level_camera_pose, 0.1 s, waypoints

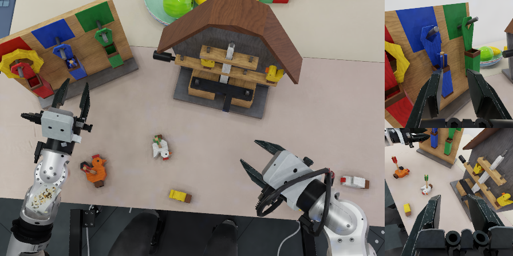R 97 575 98, -65 45 62, 60 -20 77, 34. L -220 659 243, 20 -5 98, 96 20 -19, 31. Camera 820, 0 97 24, 100 0 0
R524644274435545562560480577034 L445665311520495598596520481031

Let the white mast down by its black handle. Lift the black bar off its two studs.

R520654282444546569572486568034 L448666311528496596590536476032
